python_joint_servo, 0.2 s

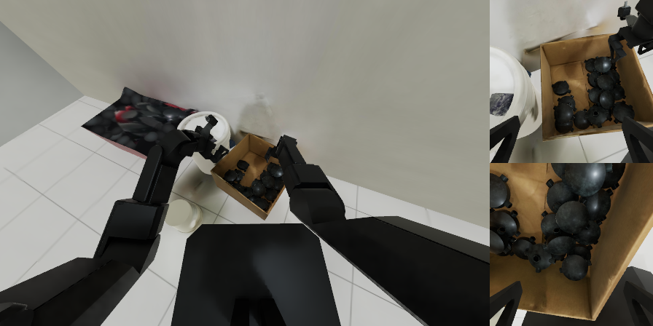R joints -32 -7 -2 -41 -5 -29 76, 587 -140 313, -7 10 -99, -45 -89 -5, 99. L joints 15 -18 -10 96 30 -33 -64, 566 136 521, 51 -50 -70, -72 -69 -2, 99. Torso joints 228. Base. Camera 220 25 956, 51 1 -86, -1 -100 -1
right.servo_j([-0.560, -0.130, -0.037, -0.720, -0.092, -0.498, 1.318])
right.gripper.move(0.099)
left.servo_j([0.254, -0.314, -0.176, 1.672, 0.525, -0.576, -1.109])
left.gripper.move(0.099)
torso.move(0.228)
base.move(0.000, 0.000, 0.000)

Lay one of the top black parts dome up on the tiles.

right.servo_j([-0.570, -0.130, -0.068, -0.680, -0.079, -0.480, 1.285])
left.servo_j([0.254, -0.314, -0.176, 1.654, 0.503, -0.590, -1.086])
torso.move(0.231)
